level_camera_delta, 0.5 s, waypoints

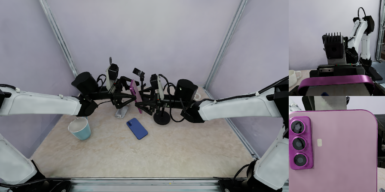R -24 303 350, -100 -5 8, 8 1 100, 71. L -40 258 351, 98 -16 -8, -8 0 -100, 90. Camera 575, 0 64 77, 100 0 0

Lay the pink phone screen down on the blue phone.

R521487498504504499459 L474522505498501506502
